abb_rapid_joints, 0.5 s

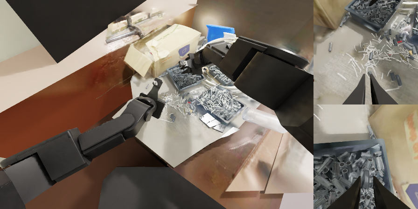R joints -61 4 68 -11 33 39 -35, 739 -110 58, 28 53 -80, 87 21 44, 20. L joints 22 -22 -62 97 30 30 -43, 528 22 92, 63 -35 -69, -49 -87 0, 8. Torso joints 180. Base. Camera 217 25 602, 50 0 -86, 1 -100 0
T_ROB_R: MoveAbsJ [-61.4,4.1,68.3,-10.9,32.8,38.9,-34.9], vmax, fine, tool0;
T_ROB_R: g_MoveTo 19.9;
T_ROB_L: MoveAbsJ [22.1,-21.7,-62.0,97.4,30.2,30.4,-42.6], vmax, fine, tool0;
T_ROB_L: g_MoveTo 7.8;
Set_torso [180.0];
Set_base [0.0,0.0,0.0];

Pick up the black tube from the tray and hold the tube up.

T_ROB_R: MoveAbsJ [-60.9,4.4,68.2,-11.7,32.6,39.0,-34.2], vmax, fine, tool0;
T_ROB_R: g_MoveTo 11.5;
T_ROB_L: g_MoveTo 9.0;
